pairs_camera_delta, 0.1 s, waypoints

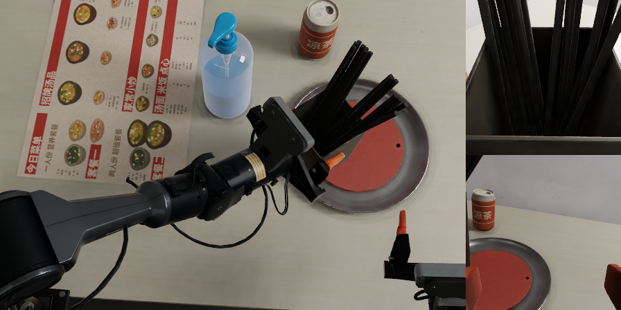R 291 92 759, 7 -88 47, 98 -2 -19, 100. L 129 -28 840, 76 -34 56, 56 78 -28, 85. Camera 941, 0 -33 -94

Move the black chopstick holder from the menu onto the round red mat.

L: position x=+48 y=-10 z=+27 rotation rx=-0.6 ry=-2.1 rz=-1.6 grip=-16
